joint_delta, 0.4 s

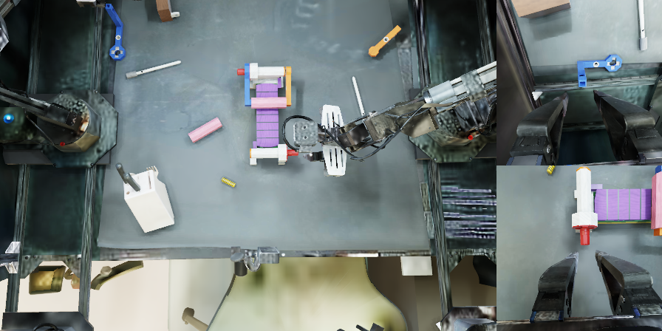R joints 17 -8 40 -19 29 31, -79 -103 95, 0 50 -87, 100 1 1, 23. L joints 71 -8 25 0 70 72, 297 381 137, 1 0 -100, -100 3 -1, 35. Camera -291 28 1039, 18 1 -98, -1 -100 -1

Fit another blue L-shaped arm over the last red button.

R500500500500500500501 L498504515499483497501
